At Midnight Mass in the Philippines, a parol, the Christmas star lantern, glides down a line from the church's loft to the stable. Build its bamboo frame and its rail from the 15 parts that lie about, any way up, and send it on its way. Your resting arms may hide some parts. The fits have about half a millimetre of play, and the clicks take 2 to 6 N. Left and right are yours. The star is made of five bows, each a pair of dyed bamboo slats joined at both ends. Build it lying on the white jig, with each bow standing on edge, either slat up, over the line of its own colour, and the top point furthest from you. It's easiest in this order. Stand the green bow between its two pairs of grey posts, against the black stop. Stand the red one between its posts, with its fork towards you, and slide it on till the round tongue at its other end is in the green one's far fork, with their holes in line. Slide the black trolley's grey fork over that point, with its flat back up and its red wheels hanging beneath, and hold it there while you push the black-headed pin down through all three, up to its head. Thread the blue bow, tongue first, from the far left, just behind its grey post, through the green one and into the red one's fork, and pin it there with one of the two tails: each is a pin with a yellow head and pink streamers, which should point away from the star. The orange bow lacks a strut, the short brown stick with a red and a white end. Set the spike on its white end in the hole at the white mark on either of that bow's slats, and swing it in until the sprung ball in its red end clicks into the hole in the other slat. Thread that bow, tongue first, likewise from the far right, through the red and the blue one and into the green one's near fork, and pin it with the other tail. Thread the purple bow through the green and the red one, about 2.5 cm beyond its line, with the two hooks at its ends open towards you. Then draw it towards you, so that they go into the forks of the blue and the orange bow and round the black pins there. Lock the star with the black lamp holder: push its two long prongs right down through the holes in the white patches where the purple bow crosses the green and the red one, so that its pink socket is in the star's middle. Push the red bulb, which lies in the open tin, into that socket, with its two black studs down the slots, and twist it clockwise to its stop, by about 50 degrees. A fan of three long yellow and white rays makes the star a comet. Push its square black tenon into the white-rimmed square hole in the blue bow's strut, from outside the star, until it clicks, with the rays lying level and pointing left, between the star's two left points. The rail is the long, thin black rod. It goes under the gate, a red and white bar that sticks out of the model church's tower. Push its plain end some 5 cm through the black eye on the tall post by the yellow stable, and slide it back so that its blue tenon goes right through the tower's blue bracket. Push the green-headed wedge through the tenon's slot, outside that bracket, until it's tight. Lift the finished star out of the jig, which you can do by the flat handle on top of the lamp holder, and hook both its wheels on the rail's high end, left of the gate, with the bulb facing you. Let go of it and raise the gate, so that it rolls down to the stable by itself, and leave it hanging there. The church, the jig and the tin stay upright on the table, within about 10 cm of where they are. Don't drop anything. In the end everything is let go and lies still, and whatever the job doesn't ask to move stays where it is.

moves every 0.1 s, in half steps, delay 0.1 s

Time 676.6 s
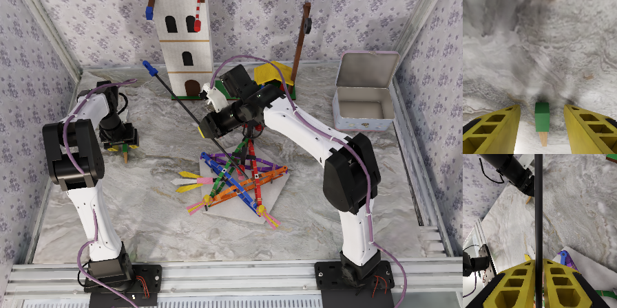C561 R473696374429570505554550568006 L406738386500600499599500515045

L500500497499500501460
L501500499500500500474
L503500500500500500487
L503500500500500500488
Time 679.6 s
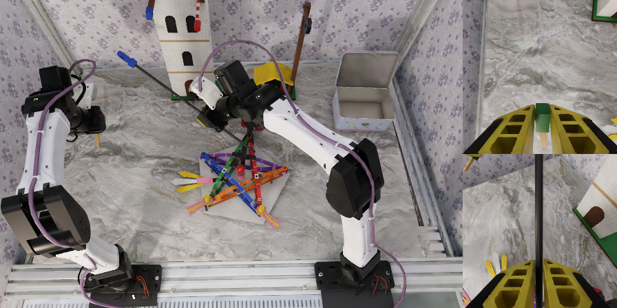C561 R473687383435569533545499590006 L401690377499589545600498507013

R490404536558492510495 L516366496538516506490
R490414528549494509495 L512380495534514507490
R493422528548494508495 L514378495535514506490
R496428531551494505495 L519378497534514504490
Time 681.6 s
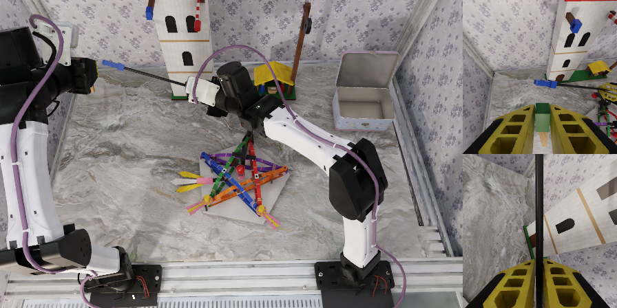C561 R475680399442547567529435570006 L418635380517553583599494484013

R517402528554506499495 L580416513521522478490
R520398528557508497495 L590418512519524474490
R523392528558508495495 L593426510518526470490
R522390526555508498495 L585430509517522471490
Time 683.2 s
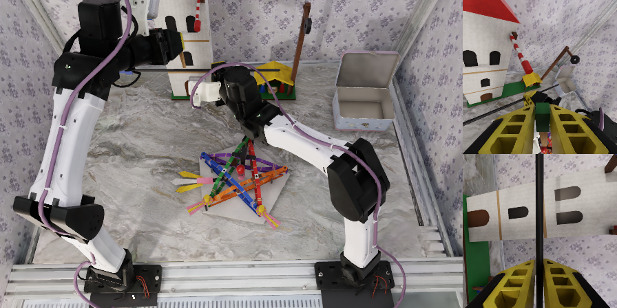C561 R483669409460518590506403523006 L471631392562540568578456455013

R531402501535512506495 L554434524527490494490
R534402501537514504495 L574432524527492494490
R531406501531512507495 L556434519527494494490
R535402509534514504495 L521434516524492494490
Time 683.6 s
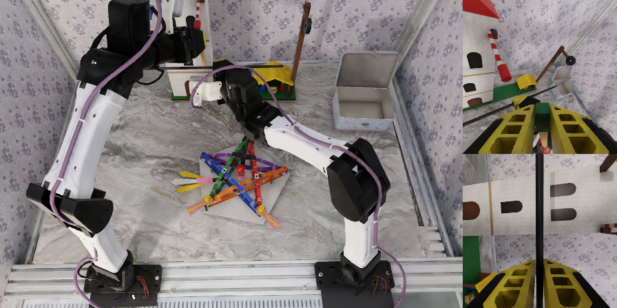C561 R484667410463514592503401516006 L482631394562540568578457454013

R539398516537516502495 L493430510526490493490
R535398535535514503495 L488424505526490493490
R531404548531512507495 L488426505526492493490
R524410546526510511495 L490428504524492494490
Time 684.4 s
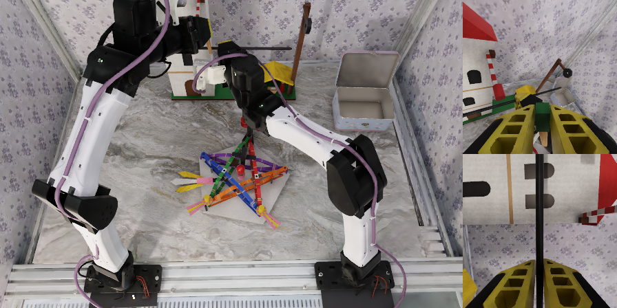C561 R489658419469504595502400505006 L481624397559532574579460455013

R504464528513502505495 L499488490
R505464526511500506495 L500492492
R505464523511500506495 L500494492
R506468527510500505495 L500492492
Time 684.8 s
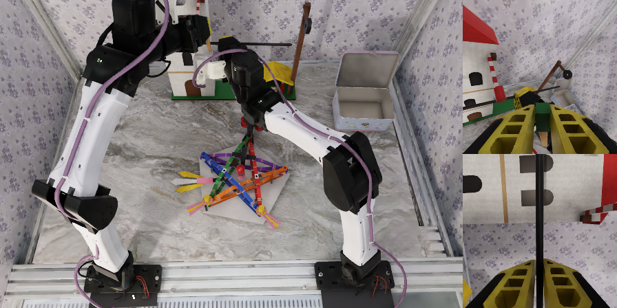C561 R489656422470502595502400503006 L481624397559531575579460455013

R507472529508500503495 L500494492
R506476524508500503495 L502496493
R503478519508500503495 L502502496
R501478513508500503495 L503506497
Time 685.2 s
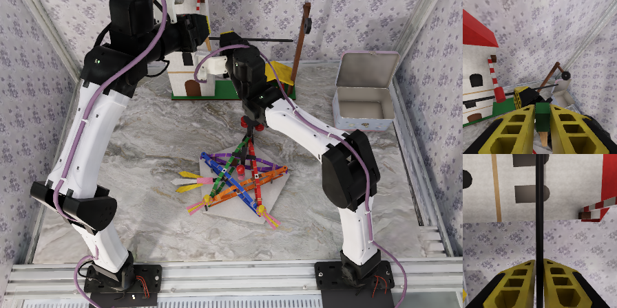C561 R490656424470502595503400503006 L481622396559530575579460454013

R500476511508498503495 L503508500
R501474510508498503495 L503508500
R501474510508500503495 L500508500
R502478509508500503495 L500508500
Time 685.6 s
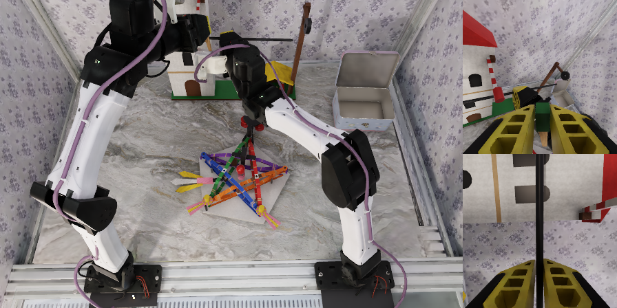C561 R490655425470501595503400502006 L481622396559530575579460454013

R501484507506500503495 L500508500
R501490504 L500508500
R499488501 L500508500
R499488499 L500508500
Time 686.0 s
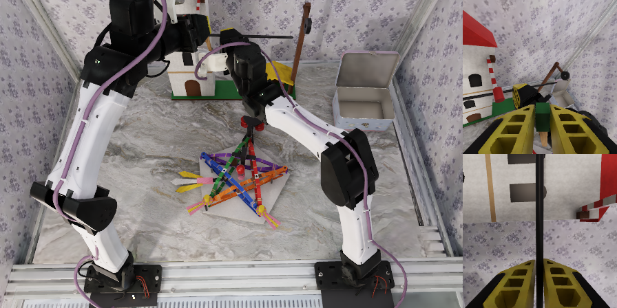C561 R490655426470500595503400501006 L481622396559530575579460454013

R499488499 L500508500
R499490499 L500506500
R499494499 L500506500
L500506500
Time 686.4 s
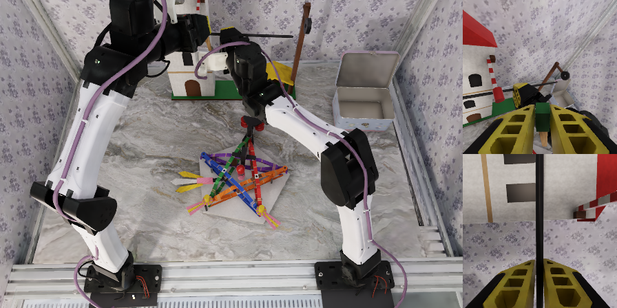C561 R490653426470499595504400500006 L481622396559530575579460454013

L499506501
L499506501
L499506501
L499506501
R504494502500500497495 L499506501
R508486503 L500504503
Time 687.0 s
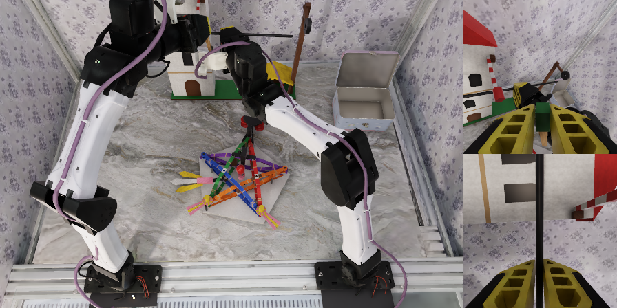C561 R490653426470498595504400499006 L481622396559530575579460454013

R513480505500500494495 L500504503
R515480505498500491495
R520488506495500491495
R520496506492500488495
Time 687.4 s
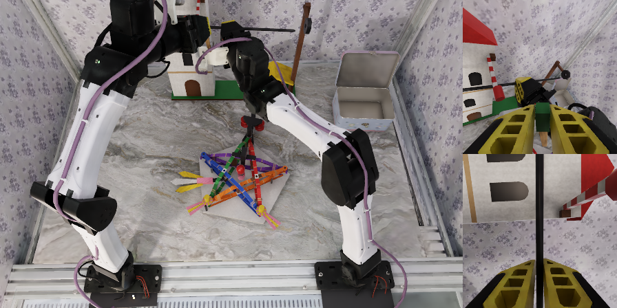C561 R491647426470495595505400496006 L481623396559531575579460454013

R518506502491500490495
R516510499492500491495
R514510498492500491495
R516508496493500493495
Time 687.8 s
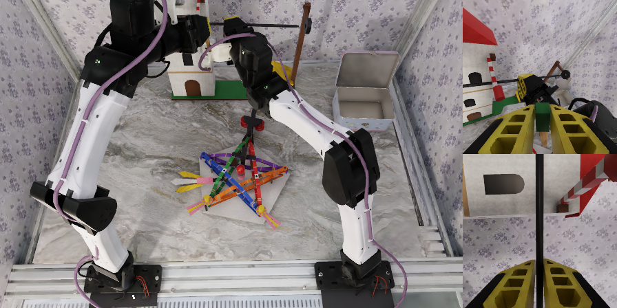C561 R493647427469496595503400496006 L481623396559531575579460454013

R514508495492500494495
R513508493492500494495
R513508493492500494495
R512506492493500495495
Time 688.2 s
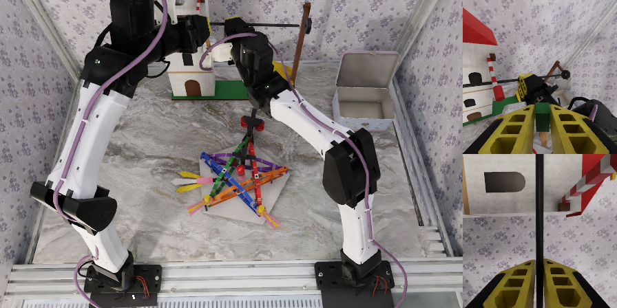C561 R493647428469496595503400497006 L481623396559531575579460454013

R512506492493500495495
R512504492493500495495
R510500491
R507492490
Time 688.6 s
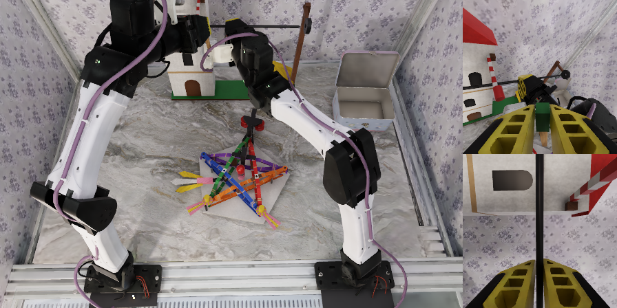C561 R494650428469501595500400501006 L481623396559531575579460454013

R506488492
R503488494
R500496497
hold
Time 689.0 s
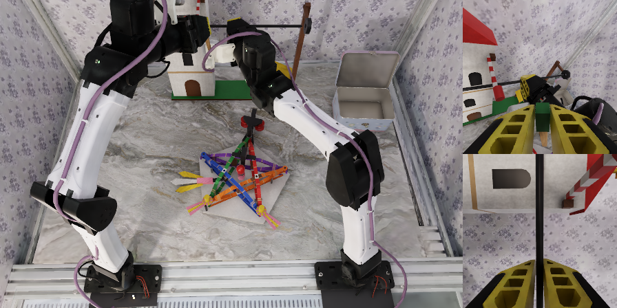C561 R495648427469500595500400500006 L481623396559531575579460454013

R499504501
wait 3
R500502503
R503502503
R506502503
R507502502
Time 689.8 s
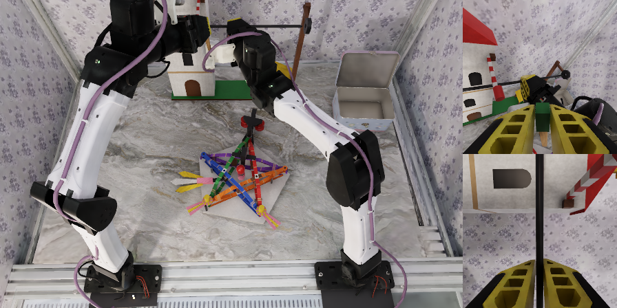C561 R495649427469501595500400501006 L481623396559531575579460454013

R510500502
R510494499
R510488499
R511482498506500503495
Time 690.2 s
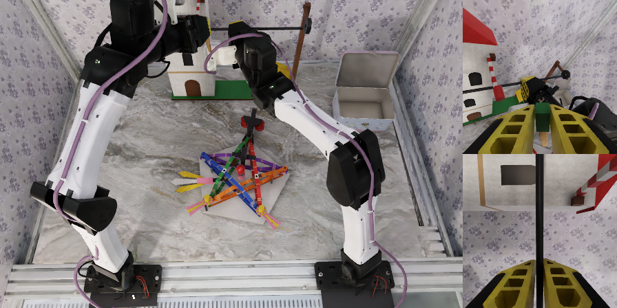C561 R496652427469503595499400503006 L481623396559531575579460454013

R511478498507500505495
R513476496507500505495
R511472498507500505495
R514472498507500505495
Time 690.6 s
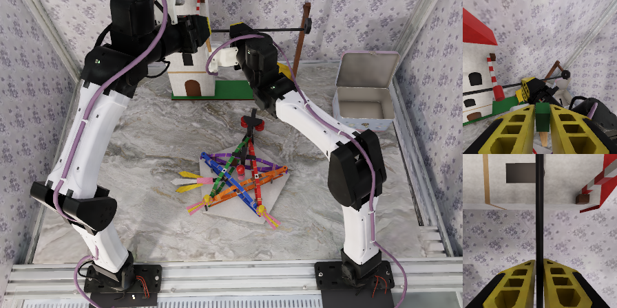C561 R496652427469504595498400504006 L481623396559531575579460454013

R517470498508502506495
R518472499507502505495
R518472499510504505495
R517472501508504506495
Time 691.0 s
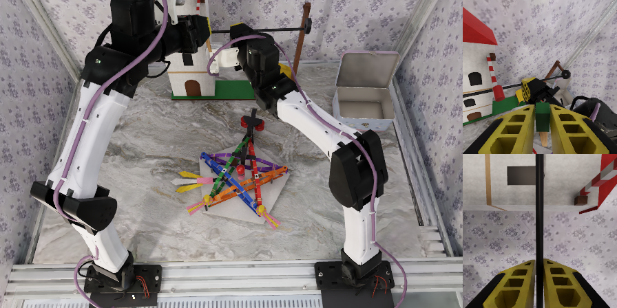C561 R496652427467504594498400504006 L481623396559531575579460454013

R517472501508504506495
R517472504507504505495
R517472504507504505495
R517472504507504505495
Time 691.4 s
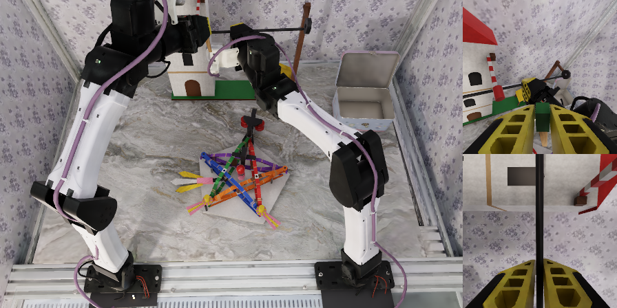C561 R496652426466504594498400503006 L481623396559531575579460454013

R515474502507504505495
R515476502507506505495
R514482503506506503495
R514490503504506502495
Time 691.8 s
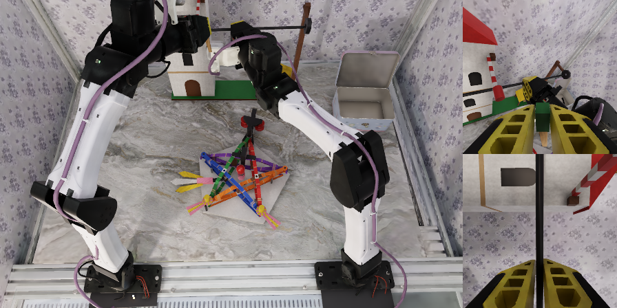C561 R496649426466500594500400500006 L481623396559531575579460454013

R513496505501506501495
R513498505
R513500505
R513502505
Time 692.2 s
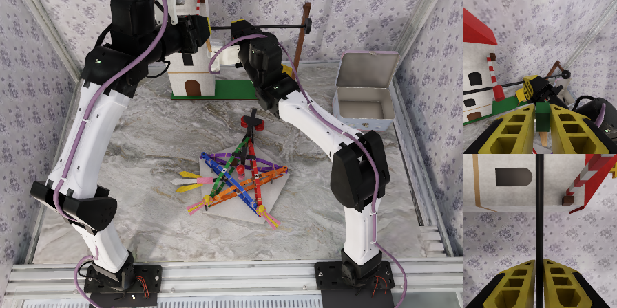C561 R496649426466499594501400500006 L481623396559531575579460454013

R511502503
R511502503
R511502503
R510502505
R510502505
R510502505
R510502505
R508502503
R508502503
R508502503
R508502503
R507500505499506499495
R504500504499508499495
R503498506499508499495
R503498506499510499495
R500496506499510499495
R498496507499512499495
R487498504
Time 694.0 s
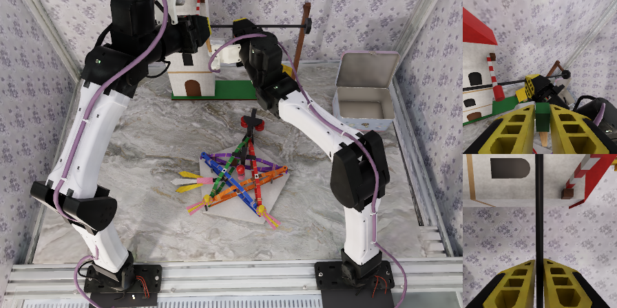C561 R501648428474499597501400499006 L481623396559531575579460454013

R462502494497494500495
R445504488497486497495
R442506488497482497495
R441506486497482497495
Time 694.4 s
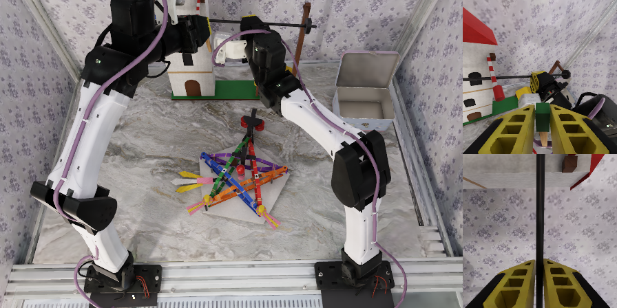C561 R504647429479498598502400499006 L481623396559531575579460454013

R440506488497482497495
R441506486497482497495
R451506491499484496495
R451508491502484496495
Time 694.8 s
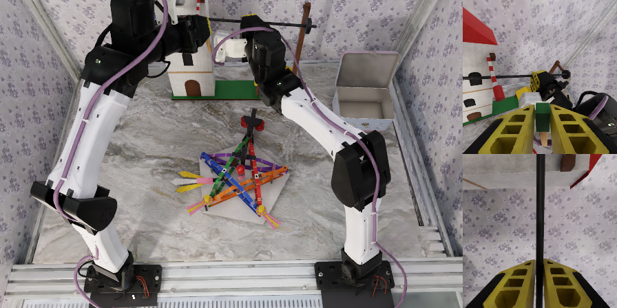C561 R504647429479500598503400501006 L481623396559531575579460454013

R456508491502486496495
R469508496502488496495
R484506501501492499495
R496506504
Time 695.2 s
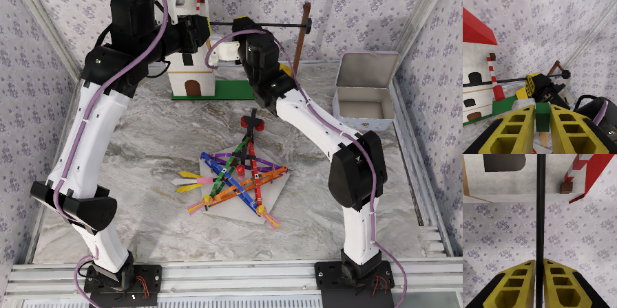C561 R498647427474500597501400500006 L481623396559531575579460454013

R501506507
R503506506
R503506506
R500506503
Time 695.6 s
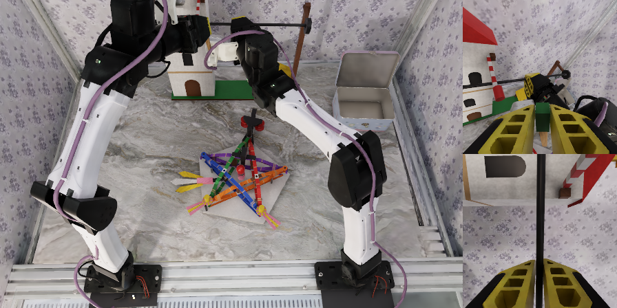C561 R497646427472499596501400499006 L481623396559531575579460454013

R504510504
R507514505
R508516506494504500495
R508516506494504500495
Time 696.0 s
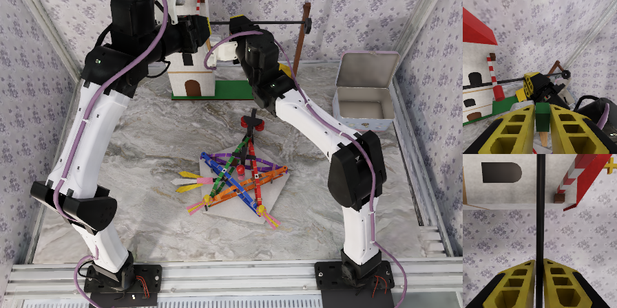C561 R496646427471497596501400498006 L481623396559531575579460454013

R507516505494504500495
R507514505494504500495
R507512502
R506512503
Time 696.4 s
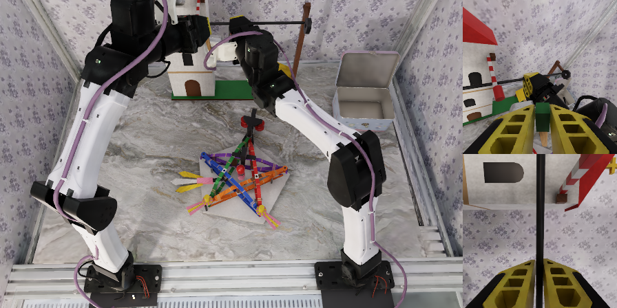C561 R496646427471498596501400498006 L481623396559531575579460454013

R506512500
R504514499
R502514496
R500514494497500497495
R499516493
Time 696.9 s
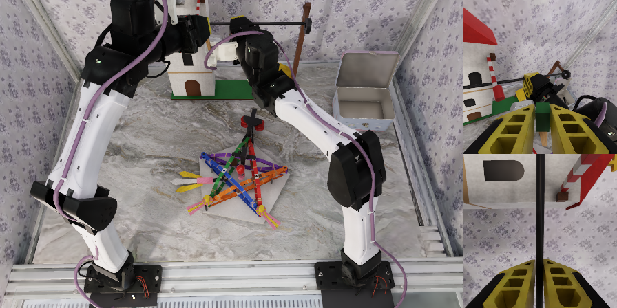C561 R497646427471498596501400498006 L481623396559531575579460454013

R498516491
R498512491
R499506490
R499504490
